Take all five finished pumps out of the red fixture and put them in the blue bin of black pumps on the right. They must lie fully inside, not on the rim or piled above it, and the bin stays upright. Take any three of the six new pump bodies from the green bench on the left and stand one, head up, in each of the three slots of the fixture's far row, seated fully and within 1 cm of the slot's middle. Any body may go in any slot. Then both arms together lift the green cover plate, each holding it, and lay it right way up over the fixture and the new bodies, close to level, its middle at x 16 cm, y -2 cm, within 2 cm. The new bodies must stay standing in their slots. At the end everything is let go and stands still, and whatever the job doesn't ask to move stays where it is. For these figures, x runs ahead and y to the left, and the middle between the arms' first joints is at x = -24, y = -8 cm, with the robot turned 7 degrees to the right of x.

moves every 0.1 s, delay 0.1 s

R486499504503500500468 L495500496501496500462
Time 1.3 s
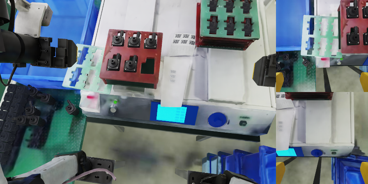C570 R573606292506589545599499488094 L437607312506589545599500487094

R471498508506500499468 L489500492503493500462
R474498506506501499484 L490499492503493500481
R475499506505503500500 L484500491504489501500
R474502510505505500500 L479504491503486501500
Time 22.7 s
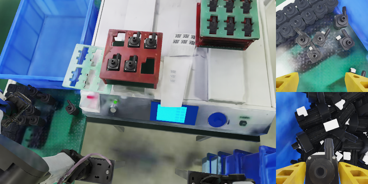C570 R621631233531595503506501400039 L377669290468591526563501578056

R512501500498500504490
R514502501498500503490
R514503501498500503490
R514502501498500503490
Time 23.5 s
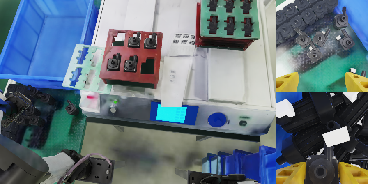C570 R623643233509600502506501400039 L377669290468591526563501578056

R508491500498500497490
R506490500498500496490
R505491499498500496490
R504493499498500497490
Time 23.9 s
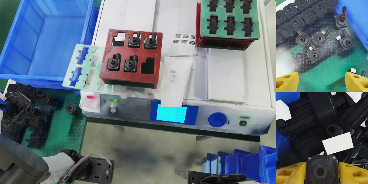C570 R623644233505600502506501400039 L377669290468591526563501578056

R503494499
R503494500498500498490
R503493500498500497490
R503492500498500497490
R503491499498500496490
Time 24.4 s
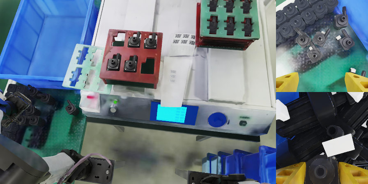C570 R623645233504600502506501400039 L377669290468591526563501578056

R503491499498500496490
R503491499498500496490
R503491499498500496490
R503491499498500496490
R503491499499500496490
R503492500499500497490
R503492500499500497490
R503492500499500497490
R503492500499500497490
R503492500499500497490
R503492501499500497490
R503492501500500497490
R502494500
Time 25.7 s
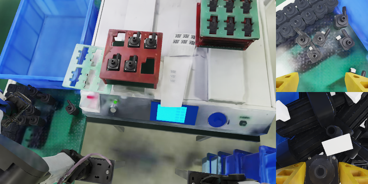C570 R624644233505600501506500400039 L377669290468591526563501578056

R501496500
R501496500
R501496500
R501496500
R501496500
R501496500
R502497500
R501498500
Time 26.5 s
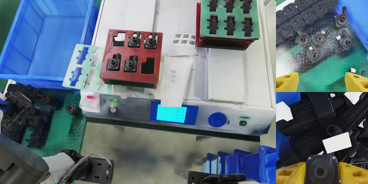C570 R624643233507600501506500400039 L377669290468591526563501578056

hold
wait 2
R500500500500501500523 L500500499500497500500
R500500500500501500523 L501499499501496500500
R501500500500500500520 L502499498501492501500
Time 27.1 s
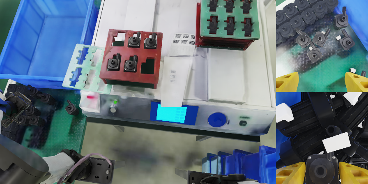C570 R624643233507600501506500400051 L377669290468591526563500578056

L503499497501489502500
R498491500500500496500 L503499495501485502500
R496481500501500491500 L504498495502483503500
R494468500501500486500 L503498495502481503500
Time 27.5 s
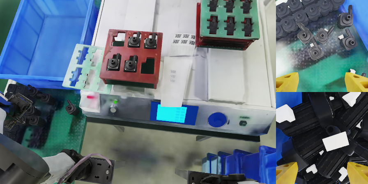C570 R624641233510599501506500400061 L379671289466591522554500584056

R493463500501500483500 L504499495502481503500
R496475500501500488500 L502498496502485502500
R494477503501499488500 L502502495501484502500
R493475507501497487500 L503506494500483501500
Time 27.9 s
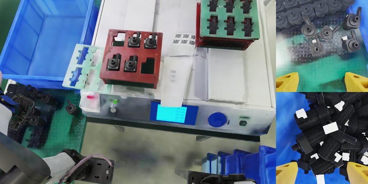C570 R622629233529596502506500400061 L380672287463591516540500592056

R495481507501497490500 L503506495499487501500
R491488517501494492500 L500513495499487501500
R489496528501491495500 L499520495499487501500
R485498533501489495500 L500525494498487500500
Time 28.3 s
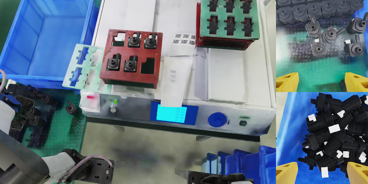C570 R619620236542591505512500401061 L381674287460591512527499596056

R482504534501489497500 L498527494498489500500
R482510535500489499500 L495528496498491500500
R483514535500489501500 L495529496498493500500
R483514535499489501500 L495528496498495500500
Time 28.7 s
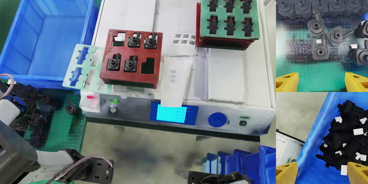C570 R613617249548586515528501404061 L379683287459591508518499598056

R483513535499489500500 L495525496498497500500
R484513535499490500500 L494523496498498500500
R485514534499490500500 L495518495498498500500
R485516535498490501500 L497514495
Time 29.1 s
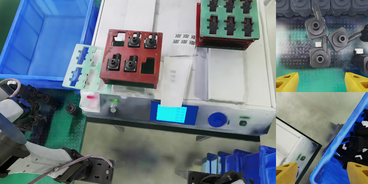C570 R607616262548584525543502410061 L377691287459591507515499599056

R485517535498490501500 L498511496
R484517536498490501500 L499507496
R484519536497491501500 L500505496
R483521536496490501500 L500502496
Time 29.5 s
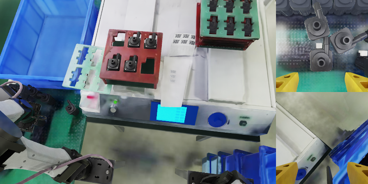C570 R600616274546582535557503418061 L377694287459591507515499599056

R481520535496491501500 L500502496
R478519533496491500500 L500502496
R478518532497491500500 L500502496
R476515531498492499500 L500502497
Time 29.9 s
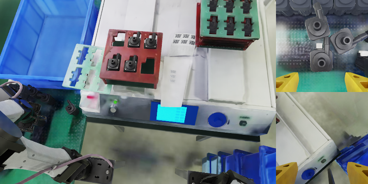C570 R592617287542580542568503427061 L377694287459591507514499599056

R475515530498492499500 L500502497
R473514530498492499500 L500502497
R473512529498493499500 L500502497
R472509528499494498500 L500502497
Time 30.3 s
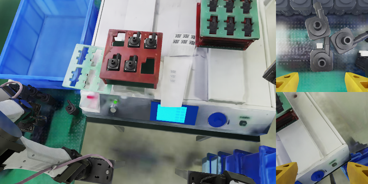C570 R582617296537578549577503437061 L377695287459591506514499599056

R471504529501494498500 L500501497
R470501528502495498500 L500500498
R469503527502495498500
R468506526501495498500
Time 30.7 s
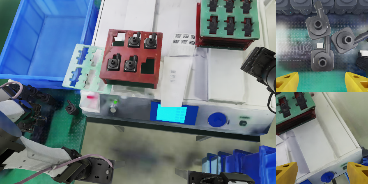C570 R570617305533577555584503446061 L377695287459591506514500599056

R466508524500496498500
R465507523500496498500
R465507522501497498500
R465507521501497498500
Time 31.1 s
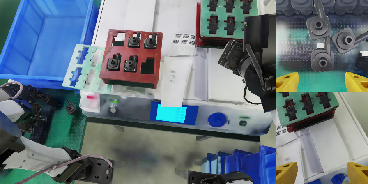C570 R557617311528576559589503454061 L377695286459591506514500599056

R464508520501497498500
R463508520501498498500
R462508520501498498500
R462509520501498498500
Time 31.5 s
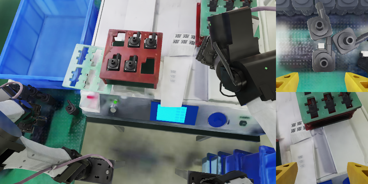C570 R544618316524574563592504461061 L376695286459591505514501599056

R463509520501498498500
R462509520500497498500
R461509520501497498500
R461510519501497498500
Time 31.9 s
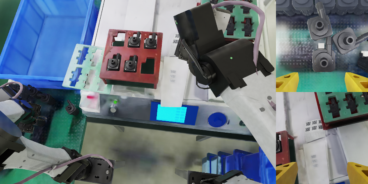C570 R530618321520573565594504467061 L376695286459591505514501599056

R461510519501497497500
R461510519501497497500
R461511519501497497500
R460512519501497497500
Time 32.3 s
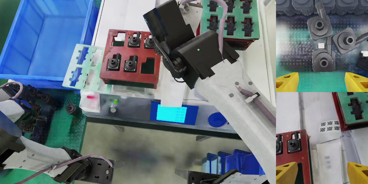C570 R516618326516572568596504473061 L376695286459591505514501599056

R460512519501496497500
R460512519501496497500
R460513519501496497500
R459514519501496497500
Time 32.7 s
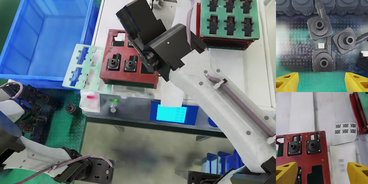C570 R503618331512570570598505479061 L376695286459591505514501599056

R460516519500496497500
R463525521500496497500
R468532522500497496500
R473536521499497495500
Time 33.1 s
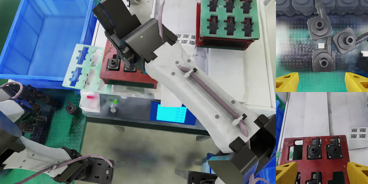C570 R490620337507568573599506485061 L376695286459591505514501599056

R481531516498497495500
R489531511498498495500
R494529508498498495500
R496532507497498494500
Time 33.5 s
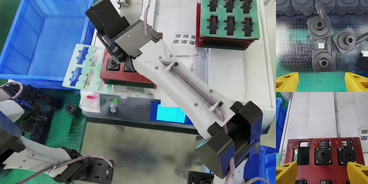C570 R484625341506568573599506486061 L376695286459591505514501599056

R498539505495498493500
R499542504494499492500
R501542502494499492500
R502541503494499493500
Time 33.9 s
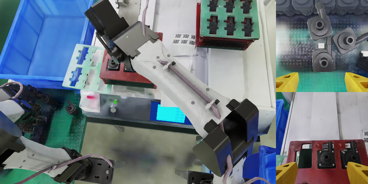C570 R483627343505567574599506487061 L376695286459591505514501599056

R502540503495499493500
R502540504495499493500
R502540503494499493500
R503537502494499493500
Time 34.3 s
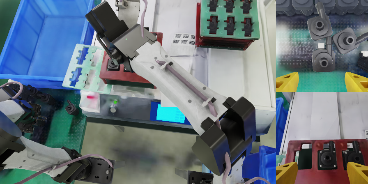C570 R483629343505567574599506487061 L376695286459591505514501599056

R502534501494499493500
R502532500495499494500
R502532501495499494500
R502531500495499494500
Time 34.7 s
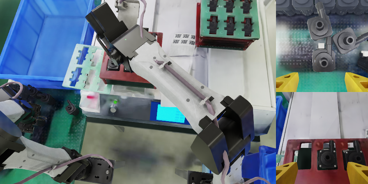C570 R483631343505568574599505488061 L376695286459591505514501599056

R502531500495499494500
R503531500495499494500
R503531500495499494500
R502530500495499494500
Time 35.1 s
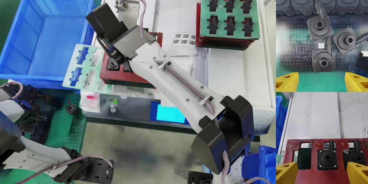C570 R483631344506568574599505488061 L376695286459591505514501599056

R502529500495499494500
R502529500495499494500
R502529500495499494500
R502529501495499494500
R502529501495499494500
R503526500495499495500
